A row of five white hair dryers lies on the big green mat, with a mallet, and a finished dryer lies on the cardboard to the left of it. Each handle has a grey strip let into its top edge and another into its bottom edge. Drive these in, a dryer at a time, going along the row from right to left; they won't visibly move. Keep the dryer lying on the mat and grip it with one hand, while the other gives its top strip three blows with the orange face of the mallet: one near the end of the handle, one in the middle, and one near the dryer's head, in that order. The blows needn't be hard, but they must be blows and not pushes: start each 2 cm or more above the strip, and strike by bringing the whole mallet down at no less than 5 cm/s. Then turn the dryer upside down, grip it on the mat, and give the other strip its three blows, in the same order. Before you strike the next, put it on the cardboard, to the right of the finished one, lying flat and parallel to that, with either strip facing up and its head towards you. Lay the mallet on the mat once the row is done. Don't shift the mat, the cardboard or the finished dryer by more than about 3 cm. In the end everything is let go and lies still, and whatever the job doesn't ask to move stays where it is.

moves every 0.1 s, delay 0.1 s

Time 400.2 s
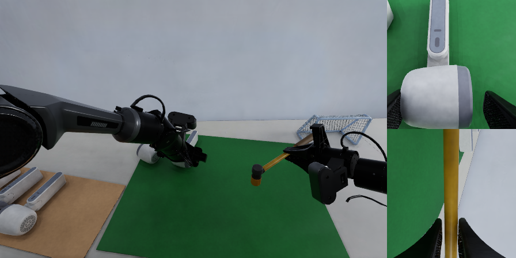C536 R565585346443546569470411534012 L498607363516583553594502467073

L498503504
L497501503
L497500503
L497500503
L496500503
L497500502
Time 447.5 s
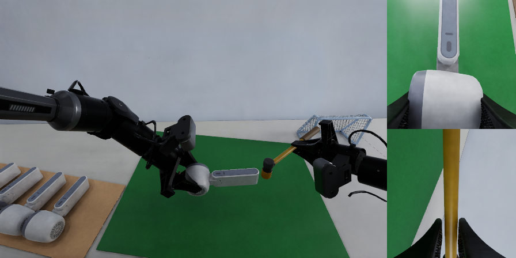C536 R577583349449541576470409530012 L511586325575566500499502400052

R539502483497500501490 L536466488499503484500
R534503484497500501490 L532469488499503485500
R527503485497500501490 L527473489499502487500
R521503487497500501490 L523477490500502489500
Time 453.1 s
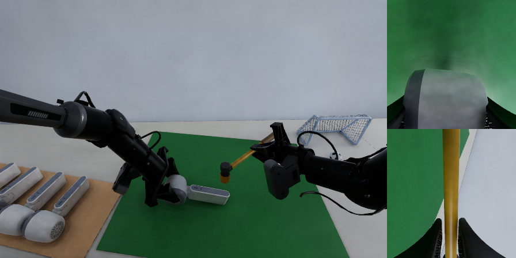C536 R545587350444544570470410532012 L492608330556583497504500600051

L498507496
L499504496
L499502497
L499501497
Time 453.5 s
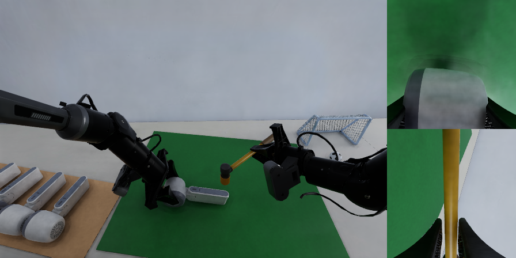C536 R545587350444545570469411532012 L491609330554584498504500600051

L500500498
L500500498
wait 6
R499500501 L501504499
R498500502 L501508499
R498500503 L500508499
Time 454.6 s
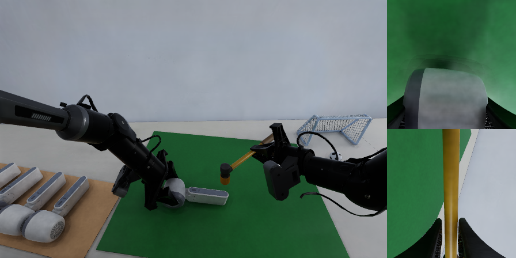C536 R545587350444545570469411532012 L491611330553585497505501600051

R498499504 L500505500
R499514501 L501502502
R500528498 L501502502
R500539495 L501502502
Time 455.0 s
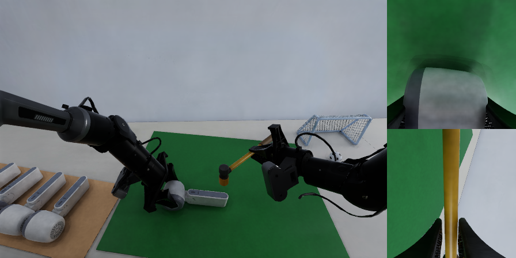C536 R544590350444545570469411532012 L491611329553585496506501600051

R499532494 L501502502
R499513497 L501502502
R498496501 L501502502
R490484503 L501502501
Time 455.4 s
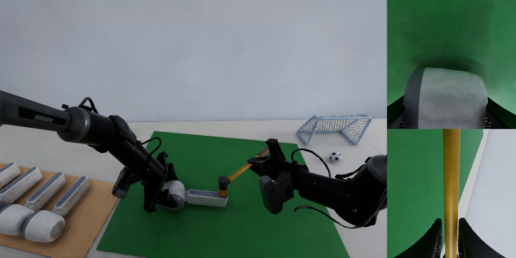C536 R545597348444545570469411532012 L491611329553584496506501600051

R482473505 L501502501
R476466508
R481471509
R488497505
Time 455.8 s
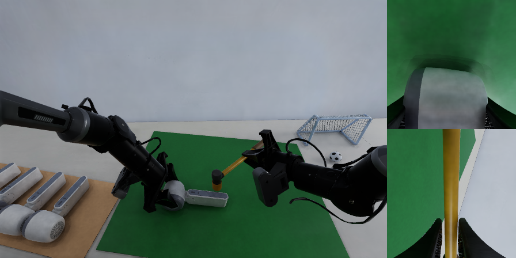C536 R538589349443545569467411531012 L491611329554584496506501600051

R494522499
R496537496
R497530495
R498511498
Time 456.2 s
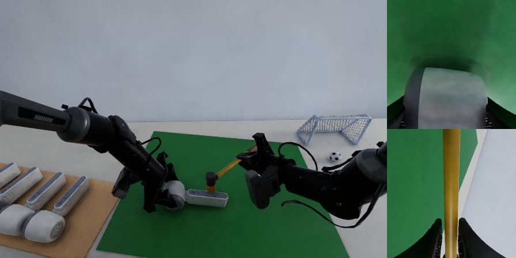C536 R537597349445546570468411533012 L491611329554584496506501600051

R498496501
R490484504
R481473506
R475465509
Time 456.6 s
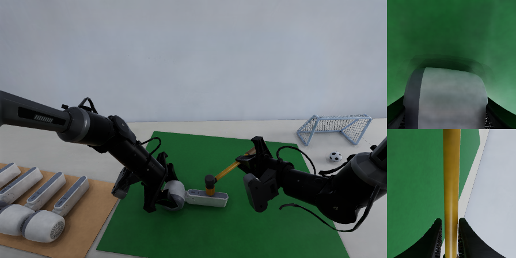C536 R534594348444546569467411532012 L491611329554584496506501600051

R480469510
R488496505
R493521499
R495537495
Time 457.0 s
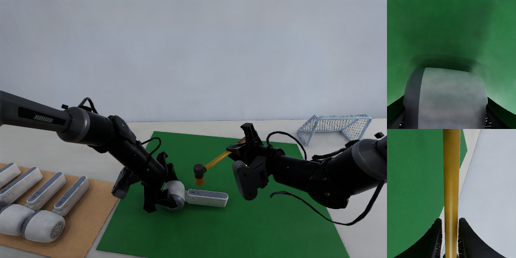C536 R529589350444545570468411532012 L491611329554584496506501600051

R497530495
R498512498
R498495502
R500488505501500501490
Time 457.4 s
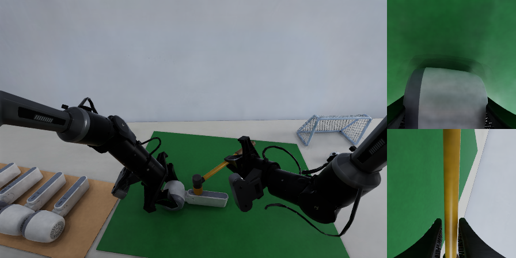C536 R529596349445545570468411533012 L491611329554584496506501600051

R502482508502502502490
R506473515500507505490
R512468521499512506490
R518473525494516508490 L500496500
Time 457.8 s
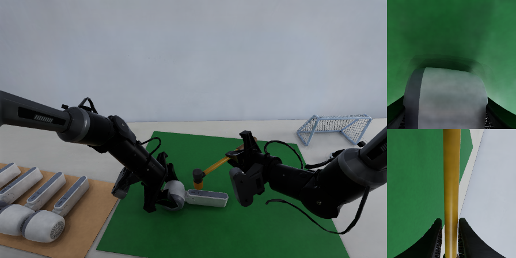C536 R530590351448545573472411535012 L491611329554584496506501600051

R522481525491519509490 L499491500500498499500
R523491522488520510490 L494480501502493499500
R523497519486520510490 L488469502504488498500
R521500516485520510490 L480460504506481496500
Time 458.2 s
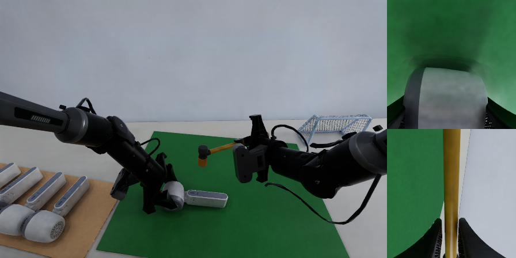C536 R538587358462551577490415552012 L489609327554584499501501600051

R519501514486519511490 L475455508509477495500
R517502510486518511490 L470459509510474495500
R515502508486518512490 L469463507509472495500
R513503506486518512490 L468467505508472494500
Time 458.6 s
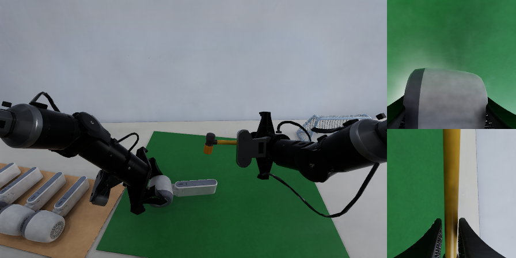C536 R544590359471560574508424565012 L481600325554583516479495598051

R512504505486518512490 L467470504508472494500
R509504503486518512490 L466473502508472494500
R507504501485517512490 L465476500508471494500
R505505499485517512490 L464479499507471494500
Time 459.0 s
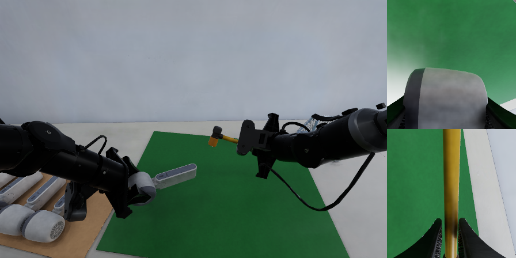C536 R548593359478570568531439573012 L470595322550579535453492588051

R503505497485516513490 L464482498507472493500
R500505495485516512490 L463485496507472493500
R499506493485516513490 L463488495507472493500
R497506492485516512490 L463491493507471494500
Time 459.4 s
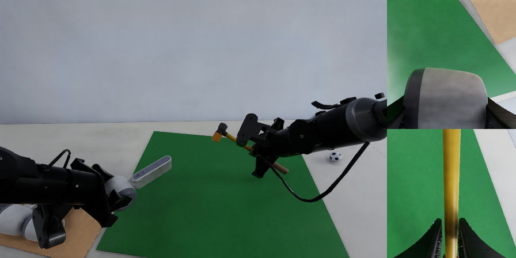C536 R549596356481579559551457574012 L459595317541576550429492570051

R495507490484515512490 L462494493506471494500
R493507489483515512490 L461498491506471494500
R491508488483514512490 L461501490505472494500
R489509486482515512490 L464507489502474495500
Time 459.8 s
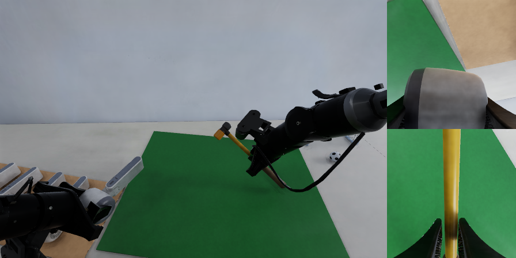C536 R547598351480585548568477570012 L448598310528574562412494547051

R488509484481514511490 L466511490500475496500
R486509483480514511490 L474515494496481497500
R485508482480513511490 L481517498493486499500
R483507481480513511490 L488515502492492501500
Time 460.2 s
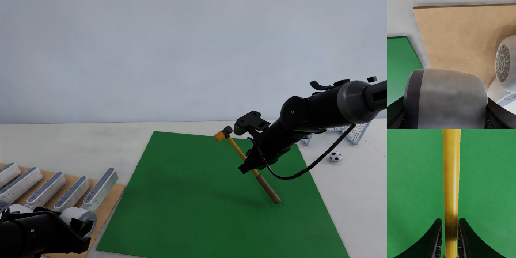C536 R544601345476591533581500559012 L440605305517578561404499528051

R482507479479512510490 L492515502492495500500
R481506479479512510490 L495509503495496500500
R480506478478511509490 L496503505498498501500
R480508477477510509490 L497497508
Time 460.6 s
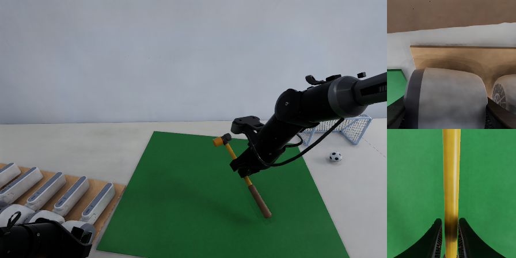C536 R538602338469594517587520544012 L439611302515584552403502524051

R479510477476509508490 L496495509
R482515479478508506490 L496495508
R486517483481506504490 L496495508
R490516487485503502490 L497495508
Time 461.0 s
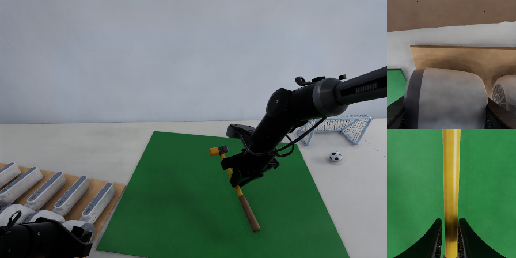C536 R532606332464593500589535528012 L439612302515584552403503524051

R494515492489501501490 L497495508
R497513494492500500490 L497495507
R498512496494500500490 L496495507
R498511496495500500490 L496495507
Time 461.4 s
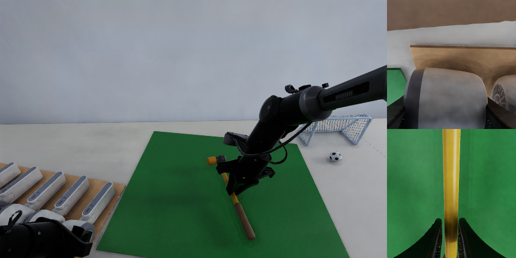C536 R531610330463593493590537524012 L439611303515584552403503524051

R498510496495499500490 L497496507
R498510497495499500490 L497496506
R498510498495499500490 L498496504
R499507497496499500490 L499498502
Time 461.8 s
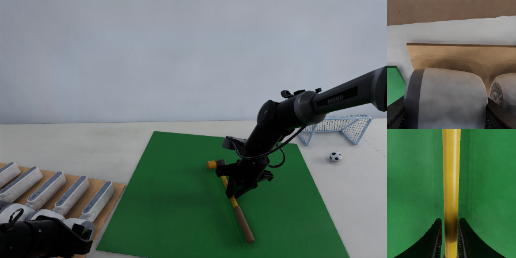C536 R531613330464593491590537522012 L438611304513584553403501523051

R499504496497499500490 L501498501
R499501496497499500490 L502499501
R499501497 L502499500
R499501497 L502499500
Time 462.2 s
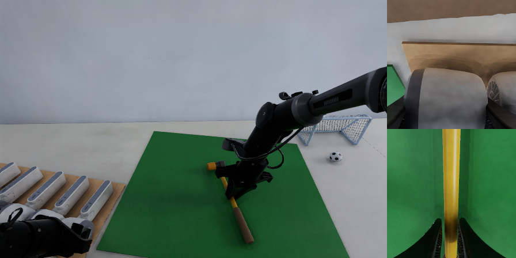C536 R531614330464593491590537522012 L438611304513584553403501522051

R499501497
R499501497
R500501498
hold
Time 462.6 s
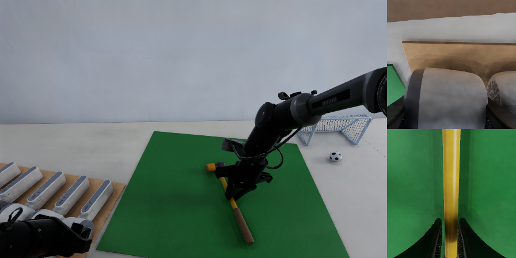C536 R530614329464592488590538522012 L438611304513584553403501522051

hold
hold
hold
R500500500500500500514 L501500500500500499514
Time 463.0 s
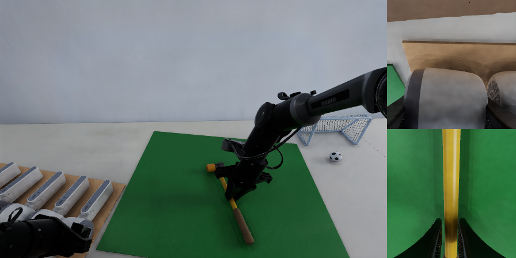C536 R530614329464592488590538522012 L438611304513584553403501522051

R500500500500500500511 L500500500500500499514
R500500500500500500507 L500500500500500500508
hold
hold
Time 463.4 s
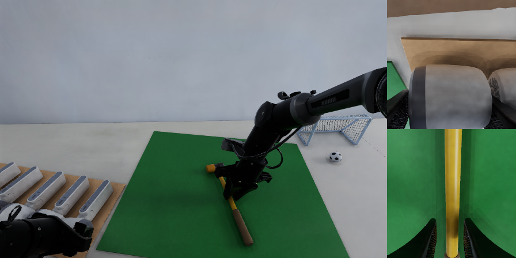C536 R530614329464592488590538522022 L438611304513583554403501522064

hold
R503494500 L500497497502500500500
R505488501 L499493496505500500500
R508474503 L499487492509500500500
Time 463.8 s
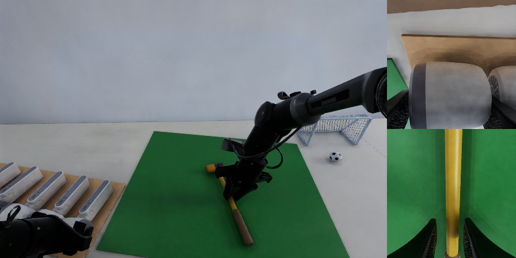C536 R530612329463592487590539522022 L438608305513580558402500522064

R513462506 L498485488512499500500
R513465506 L498488489510499500500
R512463505 L498488489512499500500
R510461502 L498486490514499500500
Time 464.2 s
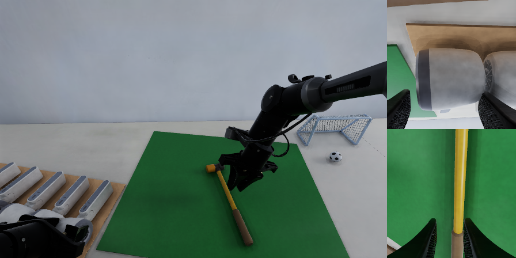C536 R532602330463592487589539522022 L438604302514572568402498521064

R508466501 L498488492511500500500
R507478502 L498495494505500500500
R506490502 L499500496
R505497502 L500503497
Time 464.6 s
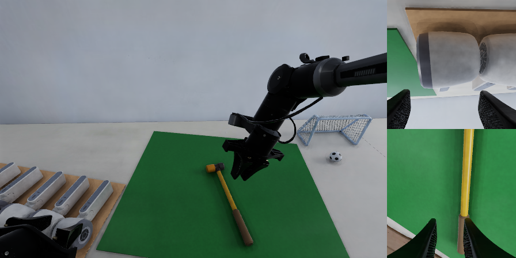C536 R533594330463592487589539522022 L437600301514564575402497521064

R505498502 L500504497
R505498502 L500504497
R504498502 L499504498
R502498502 L500503498
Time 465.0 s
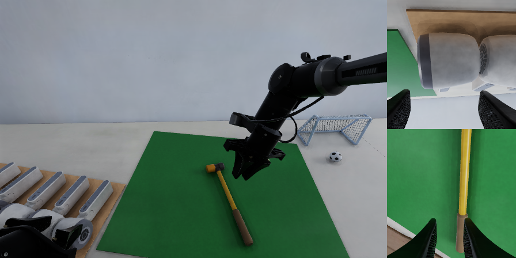C536 R534594331463592487590539522022 L438600301514565575402497521064

hold
hold
hold
hold
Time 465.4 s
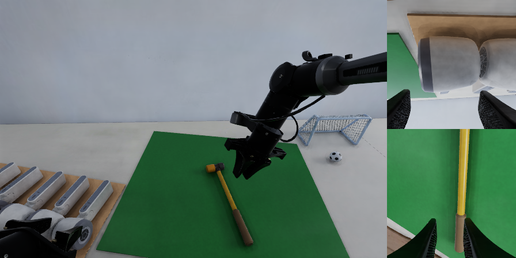C536 R534594331464592488590538522022 L437600301514565575402497521064

L500493504503500501500
L500486507506501502500
L500471513512501503500
L500458517517502504500
L501457516517502503500
L501463513514501503500
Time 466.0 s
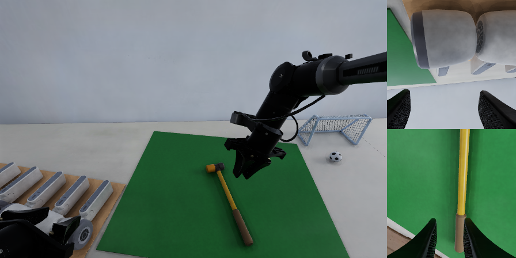C536 R534594331464592488590538522022 L437592304514554583403491522064

L501477508508501502500
L501486505505500501500
L501491503503500501500
L501492503
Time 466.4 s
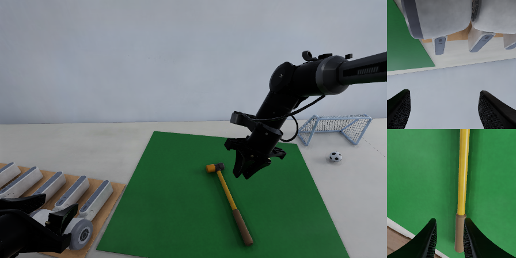C536 R534594331464592488590538522022 L437588306514550586403489522064

L501493503
L501493503
L500494502
L500495502
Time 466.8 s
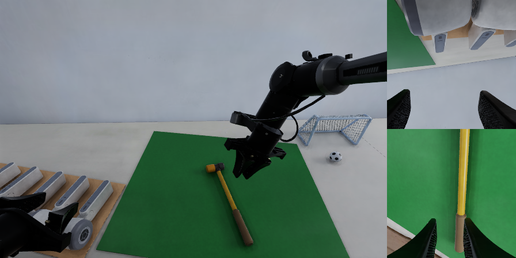C536 R534594331464592488590538522022 L437587306514549586403488522064

L500497501
hold
hold
hold
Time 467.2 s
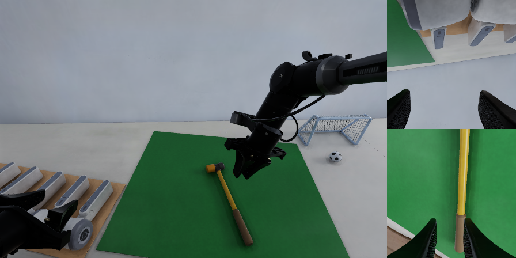C536 R534594331464592488590538522022 L437586306514548586403488522064

hold
hold
hold
hold
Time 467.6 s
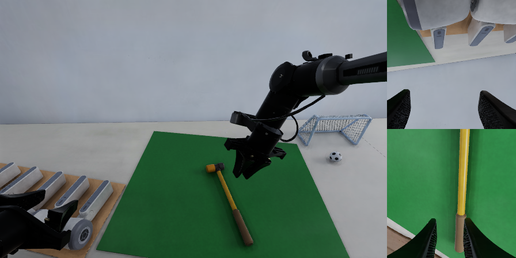C536 R534594331464592488590538522022 L437586306514548586403488522064

hold
hold
hold
hold
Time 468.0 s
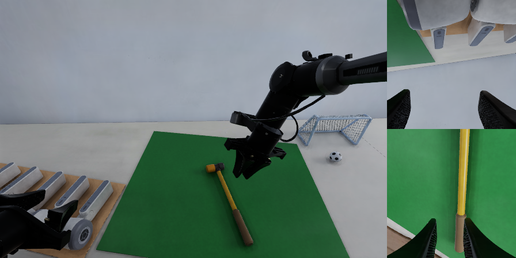C536 R534594331464592488590538522022 L437586306514548586403488522064

hold
hold
hold
hold
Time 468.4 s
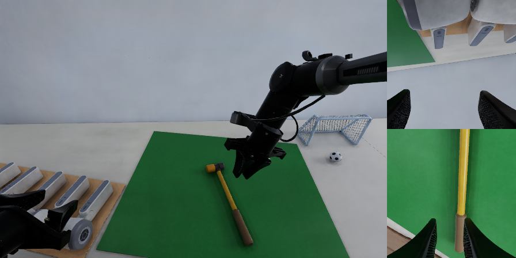C536 R534594331464592488590538522022 L437586306514548586403488522064

done
